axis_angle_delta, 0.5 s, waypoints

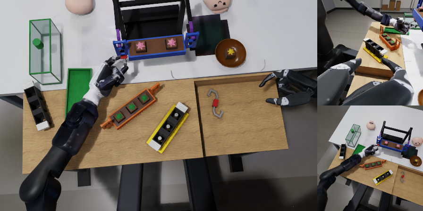R 424 -279 230, -22 92 -33, 97 22 -5, 36, tips -3 93 169, -5 146 186, -15 93 120, -33 96 122, -55 97 120. L 572 98 138, 18 -89 41, 95 5 -30, 33, tips -1 108 159, 0 164 168, 8 104 106, 27 105 107, 46 109 109. Camera 223 20 1014, 23 -2 -97, -7 -100 0

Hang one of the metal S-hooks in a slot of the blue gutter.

right position: 0.0 0.0 0.0; gripper: 4.1; thumb: 0.0 0.0 0.0; index: 0.0 -0.1 0.0; middle: 0.0 0.0 0.0
left position: -1.6 -0.1 -0.1; rotation: -0.11 -0.91 -0.41 0.5; gripper: 0.0; thumb: 0.0 -0.1 0.0
